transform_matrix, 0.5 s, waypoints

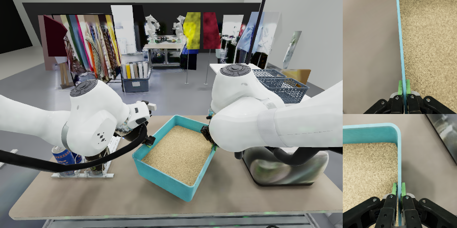R 385 -157 123, 25 -7 -96, -54 -84 -8, 5. L 403 105 121, 36 -33 -87, -53 -84 10, 5. Camera -62 26 566, 84 -2 -54, -2 -100 0
right matrix: 0.803 -0.539 0.254 0.385 -0.541 -0.838 -0.067 -0.157 0.249 -0.084 -0.965 0.123; gripper: 0.005
left matrix: 0.769 -0.531 0.356 0.403 -0.428 -0.842 -0.329 0.105 0.474 0.100 -0.875 0.121; gripper: 0.005

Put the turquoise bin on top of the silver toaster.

right matrix: 0.801 -0.534 0.271 0.389 -0.539 -0.840 -0.062 -0.156 0.261 -0.097 -0.961 0.136; gripper: 0.000
left matrix: 0.756 -0.533 0.380 0.410 -0.424 -0.841 -0.336 0.103 0.499 0.093 -0.862 0.135; gripper: 0.000
